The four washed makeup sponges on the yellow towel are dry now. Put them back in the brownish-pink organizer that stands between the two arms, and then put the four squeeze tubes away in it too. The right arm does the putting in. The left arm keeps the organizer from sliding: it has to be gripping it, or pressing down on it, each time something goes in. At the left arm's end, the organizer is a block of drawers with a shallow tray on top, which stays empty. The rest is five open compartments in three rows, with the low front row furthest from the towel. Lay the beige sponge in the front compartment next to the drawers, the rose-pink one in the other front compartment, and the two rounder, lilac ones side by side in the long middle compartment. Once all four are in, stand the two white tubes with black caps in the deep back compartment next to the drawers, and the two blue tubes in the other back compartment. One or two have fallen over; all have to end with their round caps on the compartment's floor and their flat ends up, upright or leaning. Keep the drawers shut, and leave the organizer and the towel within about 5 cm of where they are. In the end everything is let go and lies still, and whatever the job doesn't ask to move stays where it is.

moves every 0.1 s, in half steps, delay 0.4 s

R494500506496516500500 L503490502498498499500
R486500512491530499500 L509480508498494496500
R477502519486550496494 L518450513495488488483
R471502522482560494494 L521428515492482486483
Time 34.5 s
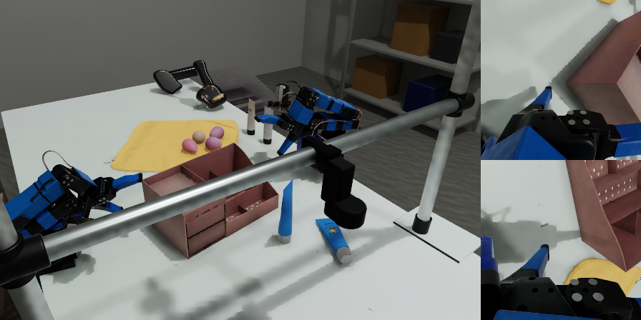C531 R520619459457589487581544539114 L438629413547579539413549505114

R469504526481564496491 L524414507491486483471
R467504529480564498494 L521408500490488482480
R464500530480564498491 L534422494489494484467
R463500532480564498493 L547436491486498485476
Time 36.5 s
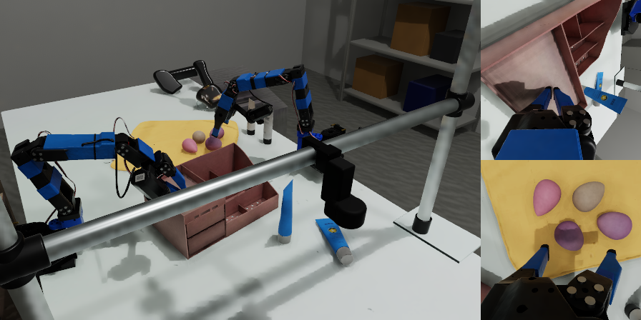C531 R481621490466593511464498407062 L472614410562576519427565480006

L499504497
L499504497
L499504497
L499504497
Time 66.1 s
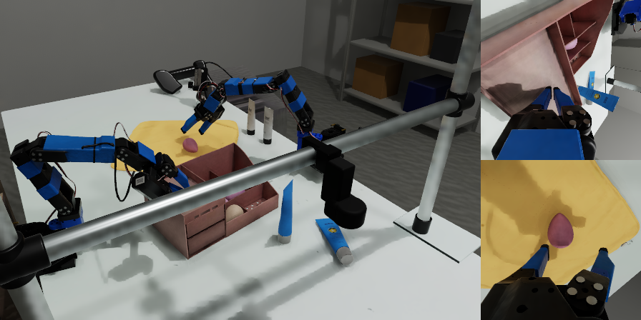C531 R466621491452587514571529564055 L474613410568570520432571481006

R501500505 L491518499497500510500
R501500505 L491518499497500510500
L492518498497500510500
L491518499497500510500
L491518499498500511500
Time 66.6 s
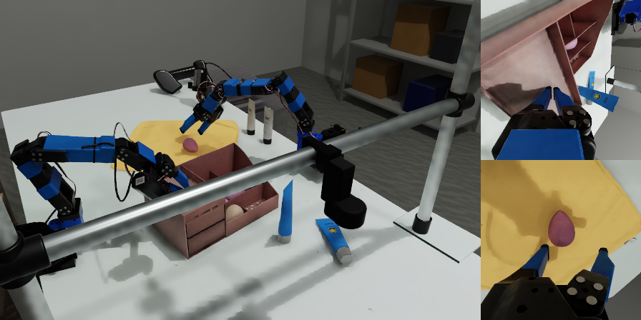C531 R466621492453587514573529562055 L474613410568570520432571481006

L491518499498500511500
L491518499497500510500
R496516502 L491518499497500510500
R491530504 L491518499497500510500
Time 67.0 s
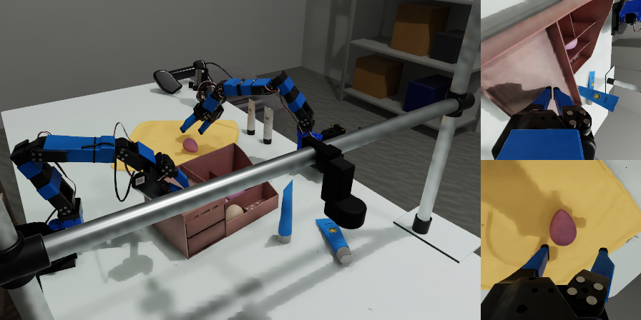C531 R466621493453587515573530561055 L474613410568570520432571481006

R489544503 L491518499497500510500
R484546504 L491520499497500510500
R489538503 L491518499497500510500
R492524502 L491520499498500511500
R492506502501500503460 L491518499497500510500
R496500500501500503460 L491518499497500510500
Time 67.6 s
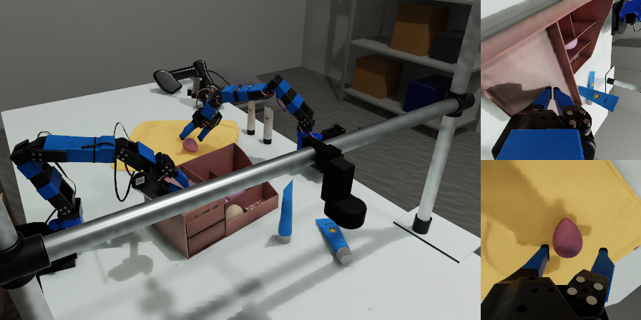C531 R464628493455588514574528561055 L474613410568570520432571481006

R497498501501500503468 L491518499497500510500
R498500499500500500485 L492518498497500510500
R498500499500500500485 L491518499497500510500
R500502500500500500485 L491518499498500511500
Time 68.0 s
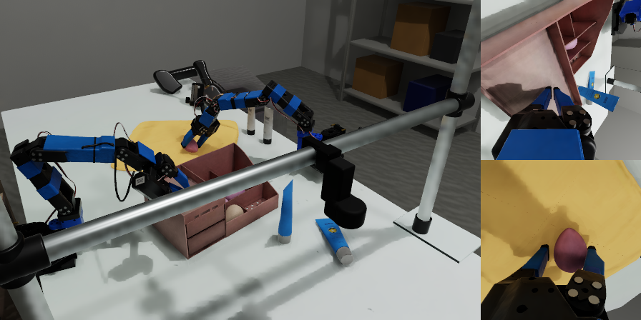C531 R463633494455588514574528561036 L474613410568570520432571481006

L491518499497500510500
L491518499497500510500
L491520499497500510500
L491518499497500510500
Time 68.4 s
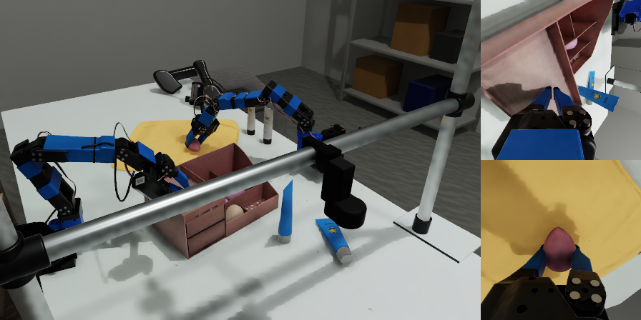C531 R462632494454587515574529561028 L474613410568570520432571481006

L491518499497500510500
L491520499498500511500
L491520499497500510500
L491520499497500510500
R500482496 L491520499498500511500
R501464494500496500490 L491518499497500510500
R506422478508480498490 L492518498497500510500
R512394460514462496490 L491518499497500510500
R523390437517450498490 L491518499497500510500
R540406419516442496490 L492518498497500510500
R557428403515440495490 L491518499498500511500
R562450395512438495490 L491518499498500511500
